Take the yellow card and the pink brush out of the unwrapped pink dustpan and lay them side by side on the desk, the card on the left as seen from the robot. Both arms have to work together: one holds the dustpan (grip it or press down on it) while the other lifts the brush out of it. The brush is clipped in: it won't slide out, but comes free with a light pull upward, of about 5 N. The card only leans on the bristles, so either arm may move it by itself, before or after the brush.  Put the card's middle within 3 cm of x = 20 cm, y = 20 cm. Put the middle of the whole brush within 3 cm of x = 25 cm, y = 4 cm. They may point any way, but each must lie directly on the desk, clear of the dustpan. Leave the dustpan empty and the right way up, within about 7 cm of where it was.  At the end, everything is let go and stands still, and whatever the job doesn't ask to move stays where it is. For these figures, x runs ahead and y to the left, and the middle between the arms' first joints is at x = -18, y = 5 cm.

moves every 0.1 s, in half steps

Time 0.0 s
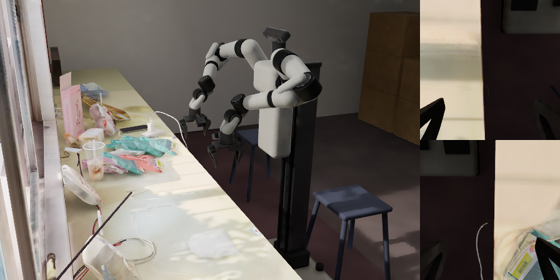C520 R481676743503600500406502465089e511588813 L515676658503600500594498535089e582588625

R493500497500492500492 L491502501500500500494
R487500495500484500492 L483504500500498500494
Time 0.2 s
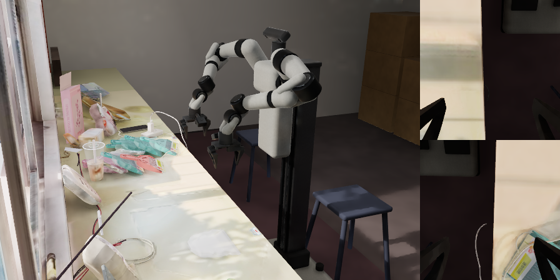C520 R481676742503600500408502462084e511588813 L514677658502600500594498535085e581588625

R469500493500468500486 L459508506500496500489
R455500490500454500491 L441508510500494500493
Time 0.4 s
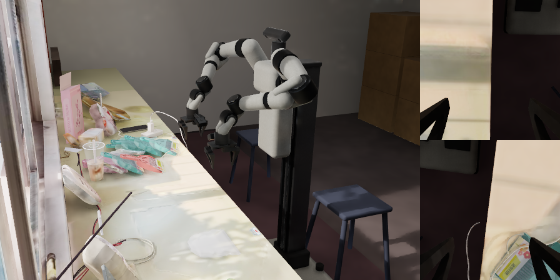C520 R478676742503600500413503450074e511587812 L509677658502600499593498537078e577591625

R436506483499438502487e485492482 L420514519502492501489e419532511
R427510477499428504492e477504476 L406518523502492501493e410536518
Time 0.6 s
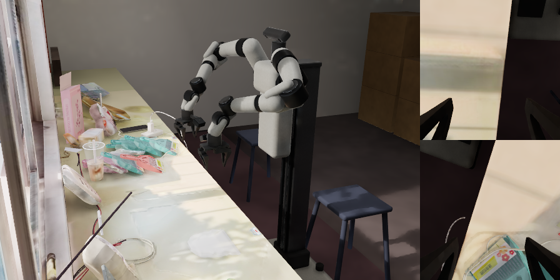C520 R473677741503600500423502436068e510587811 L504679660503600501592497539073e571594626

R413516476499422504487 L383514521499492504489
R416528473499418502492 L378514525499492502493
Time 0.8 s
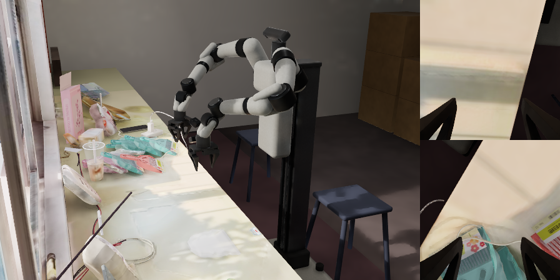C520 R461678738500600500451500413057e506589808 L490681661502600500590498543063e559599629

R415542475500420500488 L377516527499492502490
R423548471501420498493 L379516527501492503494
